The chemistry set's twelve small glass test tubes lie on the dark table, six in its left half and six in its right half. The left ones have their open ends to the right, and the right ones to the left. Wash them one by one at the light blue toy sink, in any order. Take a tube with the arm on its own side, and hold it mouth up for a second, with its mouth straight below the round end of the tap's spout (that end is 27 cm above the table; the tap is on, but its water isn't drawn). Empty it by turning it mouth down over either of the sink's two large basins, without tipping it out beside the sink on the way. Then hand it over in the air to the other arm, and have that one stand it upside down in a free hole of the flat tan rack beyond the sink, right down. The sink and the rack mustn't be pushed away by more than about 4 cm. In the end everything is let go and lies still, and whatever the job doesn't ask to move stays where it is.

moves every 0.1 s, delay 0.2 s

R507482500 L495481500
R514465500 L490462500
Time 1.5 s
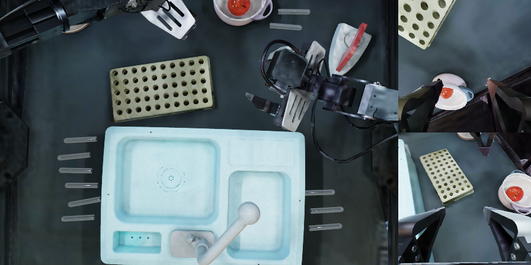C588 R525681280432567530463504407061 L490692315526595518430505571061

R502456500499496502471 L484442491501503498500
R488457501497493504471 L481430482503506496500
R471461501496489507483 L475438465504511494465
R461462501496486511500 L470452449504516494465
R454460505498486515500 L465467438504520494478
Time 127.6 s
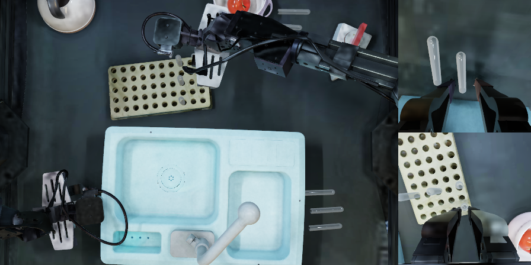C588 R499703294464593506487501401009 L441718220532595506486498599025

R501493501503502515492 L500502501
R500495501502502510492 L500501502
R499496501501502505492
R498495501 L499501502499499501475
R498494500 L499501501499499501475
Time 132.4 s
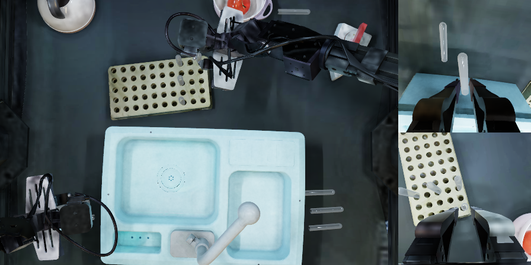C588 R500703295449585509486502401018 L440697218534594506487498599009

R503486500 L534464487485516485492
R505474499 L555467495486516474492
R507467499 L566465502487514466492
R508452499 L567461518493509461492
R508441499 L563459532499503459492
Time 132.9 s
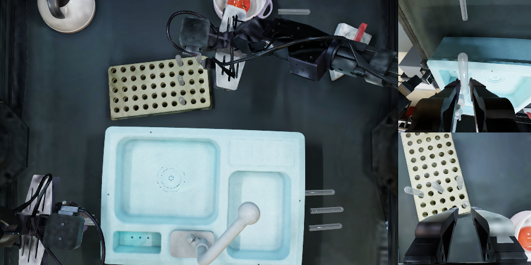C588 R502697294449586509486502401019 L455678214557579478517515597009

R507426494501498502513 L553462538503498461492
R507420488501497502513 L545467539504495464492
R505423480501495503507 L535483531503495470492
R502428474501494503500 L528493525500494473492
R501444473501494502500 L518502517497496476492
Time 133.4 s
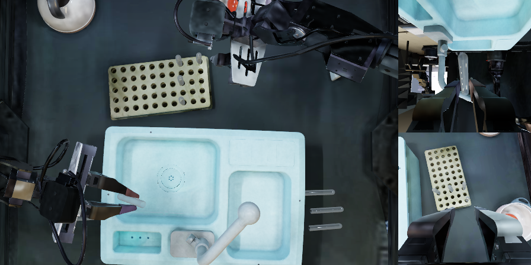C588 R507668290448585508488502401031 L478661227591535478524499597009

R500457477501495502500 L511504512495497477492
R499475487500497501500 L508503507494500479492
R498488494 L507502504494501480492
R497495498 L519503500494503483492
R497496498 L531503496495504486492
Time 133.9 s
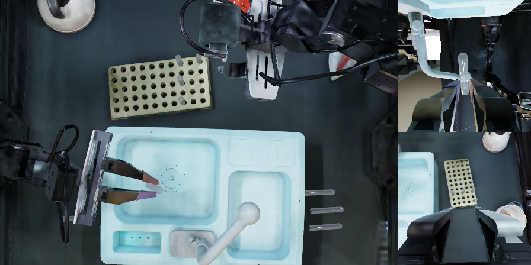C588 R508652283447584505494502400031 L485660231598500478522497598009

R497496498 L547505492496504489492
R497496498 L557508489496504491492
R497496498 L549511491497504494492
R497497498 L538510493498503495492
R497497498 L521506498498501497492
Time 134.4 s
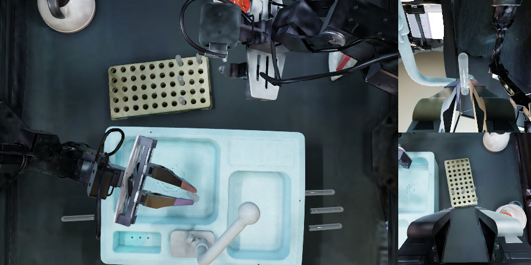C588 R509652282447585505494502400031 L503663225594483471529498596009

R496497499 L509502503
R497497498 L503499504
R497497498 L501499504
R496497499 L501499504
R496497499 L501499504
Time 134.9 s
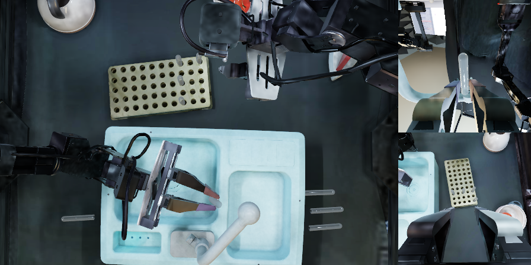C588 R509652282447585505494502400031 L508665224593481470530498595009

R496497499 L500499504
R496497499 L500499504
R497497498 L500499504
R497498498 L500499504
R498499499 L500499504
R498500499 L500499504
R498500499 L500499504
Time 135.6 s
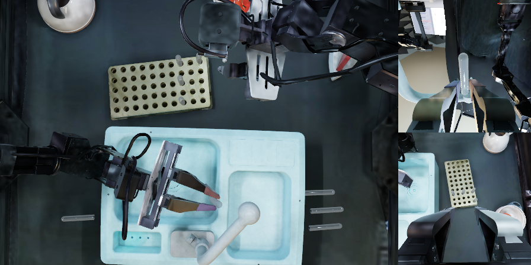C588 R508651282446584505494502400031 L508664224593481470530498595009

R498500499 L500500504
R498500499 L500500504
R498500499 L500500504
R498500499 L500500504
L501500504
L500500504
L500500504
L500500504
L500499504
L500499504
L500500503
L500500502
L500500502
L510497499
L528491494
L535489491
L522493491
L509497493
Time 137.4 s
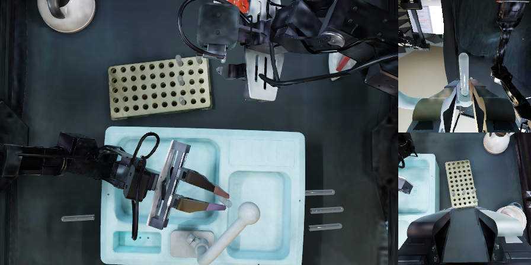C588 R508651282446584505494502400031 L516662224594480471529499596008

L502499495
L501499497
L500499497
L500499497
L500499497
L500499497
L500499497
L500499497
L500499498
L500499498
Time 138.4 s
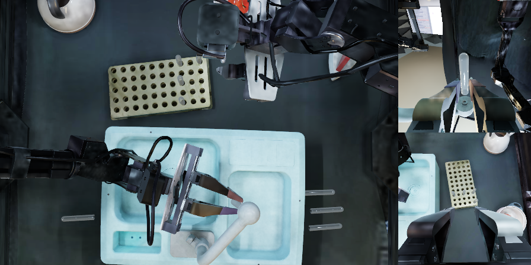C588 R508651282446584505494502400031 L518661223594480471529499596008

hold
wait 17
L479499506507498501492
L459499513513496502493
L445499516525494501492
L442502519534493500493
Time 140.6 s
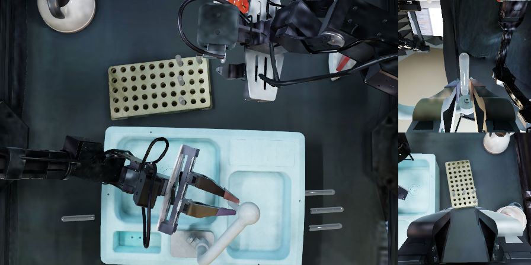C588 R508651282446584505494502400031 L512661223594483471528493596008

L453505518544493498493
L464506515552494496493
L473508513557496495493
L477508512559497494493
L480509512559499493493
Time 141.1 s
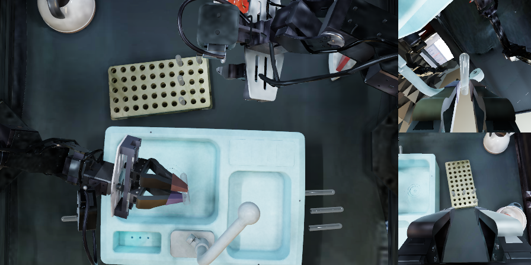C588 R508651282446584505494502400031 L493660228596496472517428567008

L481510511559500494493
L484510507558503493493
L487511504558506494493
L492510502558509493493
L494510500558510492493
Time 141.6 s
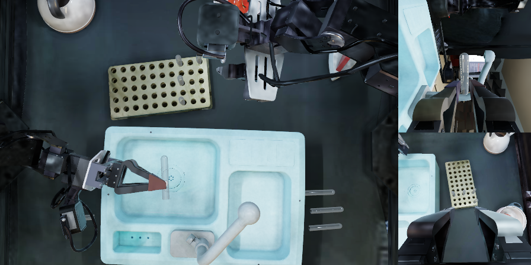C588 R508651282446584505494502400031 L486662230595508470501403478008

L498507501558511491493
L500504503558512490493
L501504506554511491493
L502505509549510491493
L502505509539508494493
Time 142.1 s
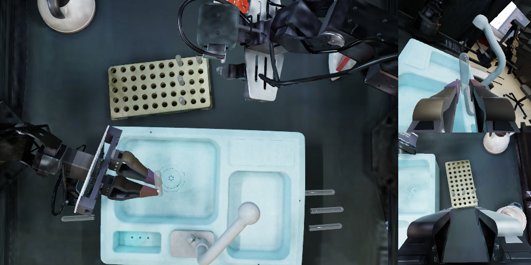C588 R508651282446584505494502400031 L484665231592522466477460411008

L502504509530506495493
L501503507516503498493
L502502505506501500493
L502502504
L502503504
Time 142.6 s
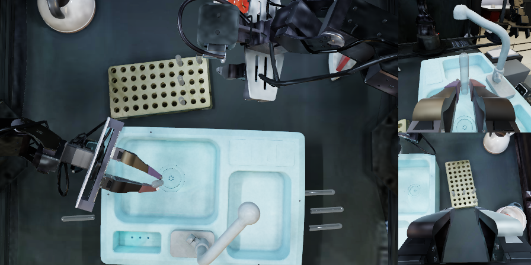C588 R508651282446584505494502400031 L484665233590528467466500406008

L502503503
L502503504
L501503521500495502493
L499504539501490503493
L502503558501486504493
L504506566501484505493
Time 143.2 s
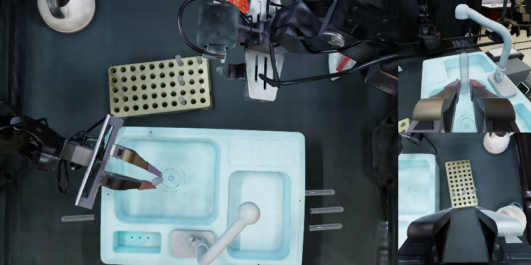C588 R508651282446584505494502400031 L484665238591529471470501405008

L512505569501484504493
L519506568501485503493
R490503500 L522507568500486502493
R481506501 L523508569500487501493
R473505501 L517509557500490501493
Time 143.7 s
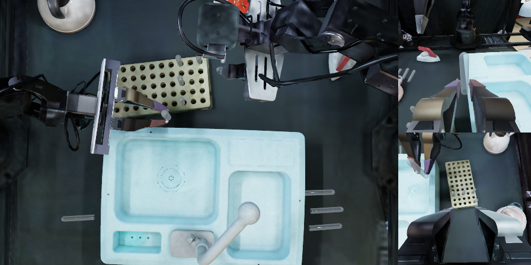C588 R507652282446584505494502400031 L490665266594533493492501400008

R471504499 L511507543499492501493
R473503499 L506506523499496501493
R476503500 L503505511
R481500500 L501504505
R486498500 L501504504
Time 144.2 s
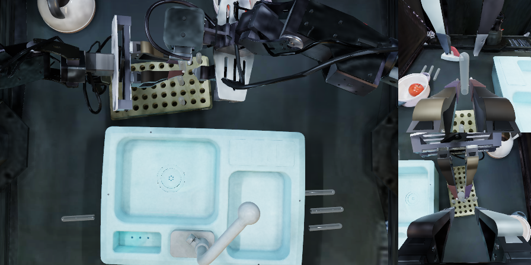C588 R496656282447585504494502400031 L494667282594533502502501400008

R492496500501500501495 L501504503
R496496500501500501494 L501504503
R498496500 L500505504
R498495500 L500505503
R499496499 L501504503
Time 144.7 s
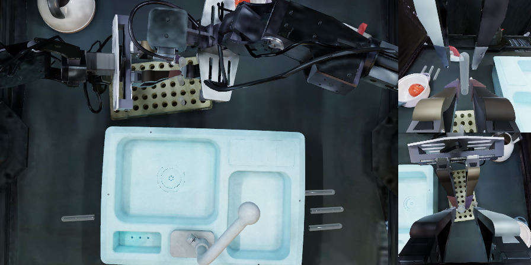C588 R493656282447585505494502400026 L494667282594533502502501400008

R499496500 L500504504
R499496499500500501474 L500505504
R499496500500500501474 L500505503
R499496501500500501488 L500505502
R500497501500500501491 L501504502
R500496502501500501491 L501504502
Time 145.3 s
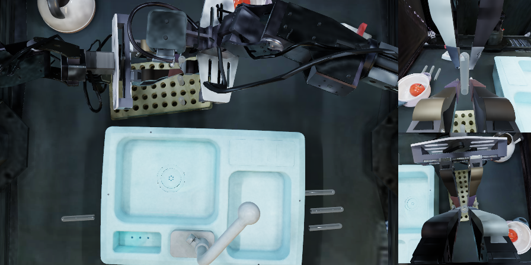C588 R493656282447585504495502400009 L494667283594533502502501400008

R500497501500500501491 L501505502
R500497501 L501505502
R500497501 L501504502
R500497501 L501504502
R499496502 L501504502
R500497501 L501505501
R500496501 L501504502
R499497501 L501504502
R499497501 L501505502
R499497501 L501505502
R499497501 L501505502
R499496501 L501505502
R499497501 L501505502
R499497501 L501504502
R499497501 L501504502
R499497500 L501504501
R500497499 L500504501
R500497500 L501505501
R500497500 L501504500
R500497500 L500504500
R500497500 L500504501
R499497500 L500504501
R500497500 L500504500
R500497500 L500504500
R499497500 L500504500
R500497500 L500504501
R499497500 L500504501500500501518
R499497500 L500503501500500501518
R499497500 L500503500500500501512
hold
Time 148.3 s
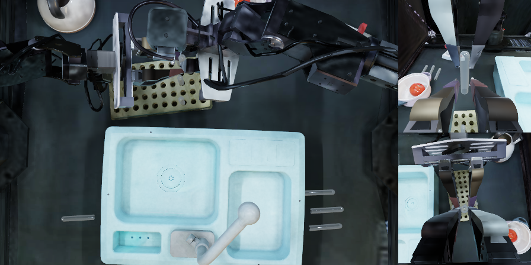C588 R492655282446584504494502400009 L495668283594534502502501400024

R502502499
R502502499
R502502499
R502502499 L488495500
R502502499 L476490499
R502502499 L468487502494494499500
R502502499 L465486507488487499500
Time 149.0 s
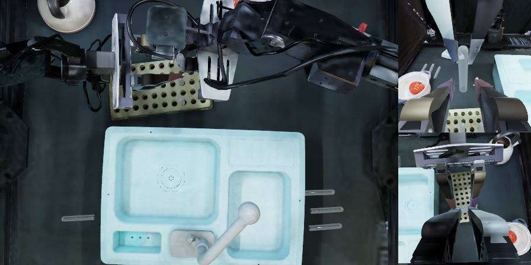C588 R492655282445584504494502400009 L492666283594534502502500400025

R502502499 L469490511477477498500
R502502499 L472495515468469498500
R502502499 L472502515461464496500
R502502499 L471507511458462495500
R502502499 L467515507455461494500
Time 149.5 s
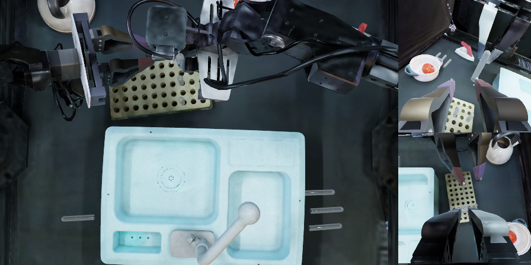C588 R492655283446584504494502400009 L479661288591535524537463415025

R502502499 L463520503454461494500
R504520492499499490491 L459526496454461494500
R505538485498497481491 L456531491454462495500
R507557478498496473491 L459534479456465496500
R510565475499496469491 L463535469455466497500
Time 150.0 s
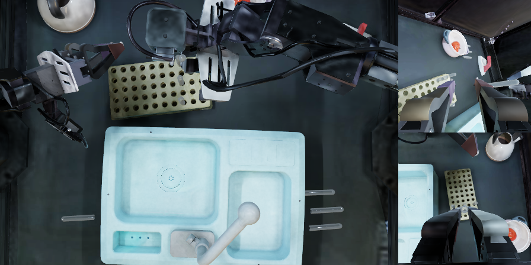C588 R494660281454589503496502400009 L464667289573552545561421492025

R510563480500497476491 L477532452457472498500
R510557487501498484492 L487528439459477499500
R508552495501499494492 L494523427463483500500
R507551498500500500492 L497517421466485501500
R505541499 L492512418470485503500
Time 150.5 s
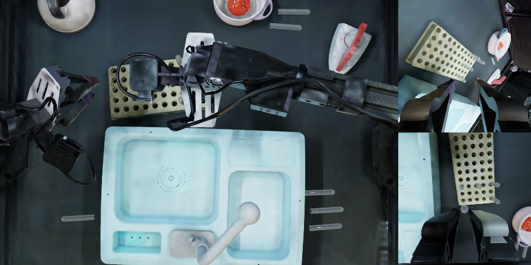C588 R497685273482598502501502400009 L454679268558575531543439567025

R504532499500500502492 L486510418472485506500
R504520501 L475509420476485508500
R503512501 L467507424478483509500
R503506501 L458506431482483510500
R503505501 L452506437485482511500
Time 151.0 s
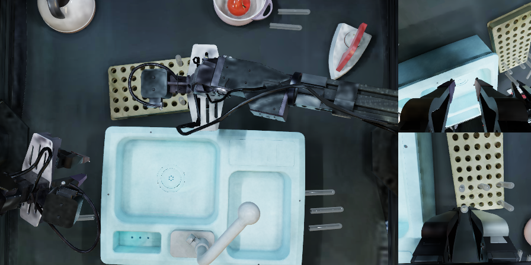C588 R497695273478597502500503400009 L446684231547588508522480595025

R503505501 L453509450490484510500
R503505501 L457511460493486509500
R503505500 L477519478497491505500
R503505501 L495525491500496502500
R503505501 L505525499
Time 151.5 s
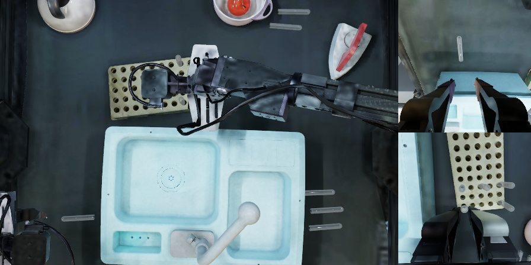C588 R497695273478597502500502400009 L427688210533594501498500600025

R503505501 L506523503
R503505501 L504515505
R503505501 L503508506
R503505501 L501505506
R502504501 L501504506
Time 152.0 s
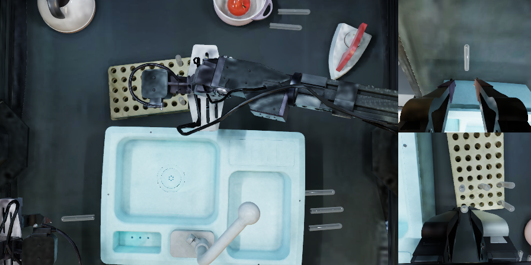C588 R497696273478597502500502400009 L428694208532595501497500600025

R503505501 L501504505
R503505501 L501504506
R502504501 L501504505
R503505501 L501504505
R503505501 L501504506
R503505501 L501504505
R503504501 L501504505
R503505501 L501504505
R502504500 L501504505
R502504500 L501504505
R501503500 L501504505
R501501501 L501504505
L501504505
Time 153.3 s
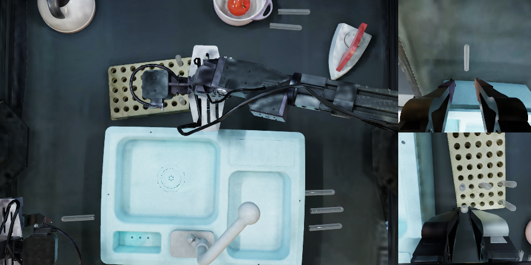C588 R498696273479598502501502400009 L428695208532595501497500600025

R501501501 L501504505
L501504505
R501501501 L501504505
L501504505
L501503505
L501503505
L501503505
L500503504
L500503504
L500503504
L500503504
L501502503
L501502503
R500504500 L507516503
R499506500 L513530504
R499507500 L515534505
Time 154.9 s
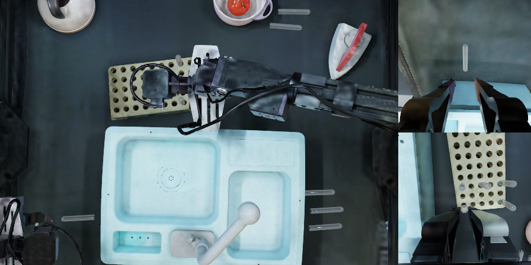C588 R498697273479598502501502400009 L429696208533595501497500600025

R499507500499500501492 L515536506
R499506500500500502492 L514534506
R500504501 L509525506
R500503501500501502492 L508521505
R499502501 L507520505
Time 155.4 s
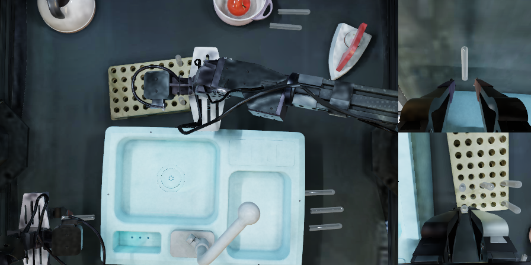C588 R498700273478598501501502400009 L435710209533595502497500600025

R499501501500500503492 L505516505
R499500501500500505492 L503513505
R500499501500500508492 L503512504
R501495502501501513492 L502511504
R502492502501501517492 L501510505
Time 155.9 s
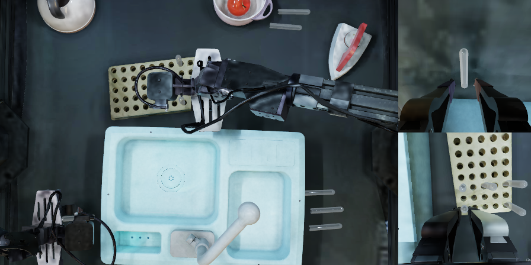C588 R499703272475597501501501400009 L438716210533595501497499600025

R502491502501501518492 L500508506
R503492502501501519492 L500507505
R502494502500501517492 L499505505
R501494502500502515492 L499505505
R500496502500503509492 L498504505
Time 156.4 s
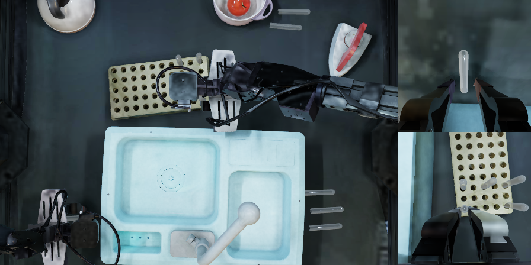C588 R501703272453588500502502400009 L439719210533594501497499600025

R499497501500502505492 L498503505
R498495501500501503492 L498502505502500501475
R499495501 L498502504502500501475
R499496501 L498502504501500501489
R499495501 L498502503501500501492
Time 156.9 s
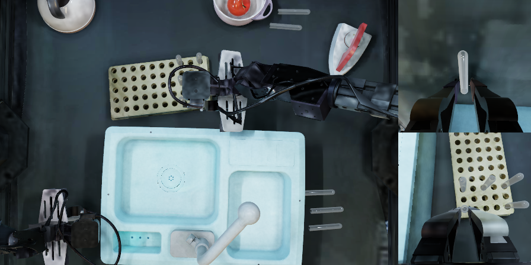C588 R501703272447585501501501400009 L439719210533595502497499600009

R498494501 L498502504501501501492
R499495501 L498502503501500501492
R499495502 L498501503
R499494501 L499501501501500500492
R499495501
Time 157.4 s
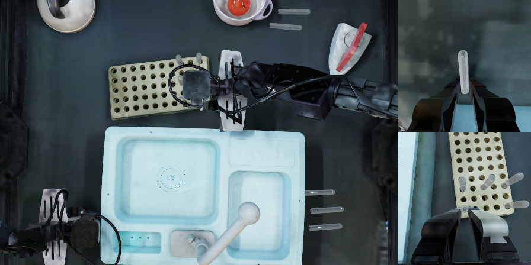C588 R501703272447585501500501400009 L439719210532595502497499600009

R499494501
R498494501 L499501501
R499495501
R499495501
R498494501
R498494501
R499494502
R498494501
R498494501
R498494501
R499495501
R498494501
R499496501 L499501501
R499496501
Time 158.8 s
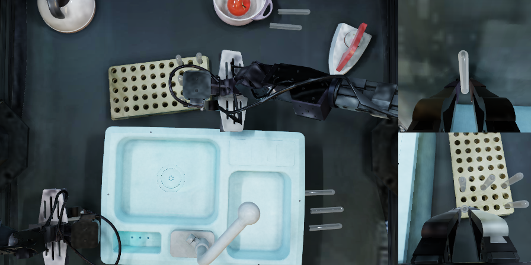C588 R501703273447584501500501400009 L439719210533594502497498600008

R499496501
R499496501
R499496501
R499496501
R499497500 L499501501
R499497501 L499501501
R500497501
R500498500
R499497500
R500498500
R500499500 L496485500
R500501500 L492471501
L494448501
R500502501 L496433501499499498492
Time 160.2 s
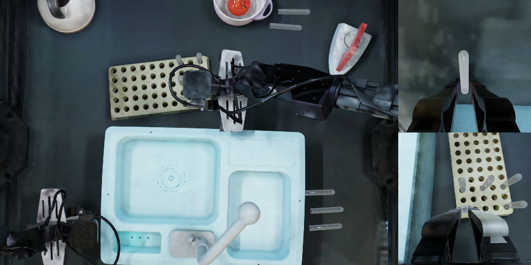C588 R501703273446584501500501400009 L437715211532595504497497600008

L499432501496501497492
L500436500493504497492
R500501500500500500514 L517448496487509492492
R501501500500500500511 L532459494484512487492
R501501500500500500508 L553463498483512477492
